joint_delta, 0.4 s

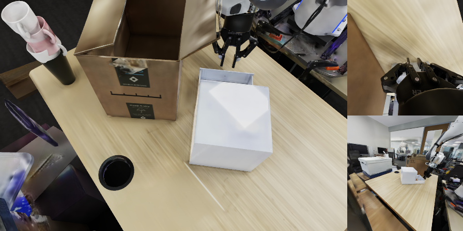R joints -20 7 13 -157 78 168 -120, 374 -75 43, 23 18 -96, -61 80 1, 32. Camera 819 174 620, -30 -34 -89, -75 66 0

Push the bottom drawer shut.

R467575590595600510407500
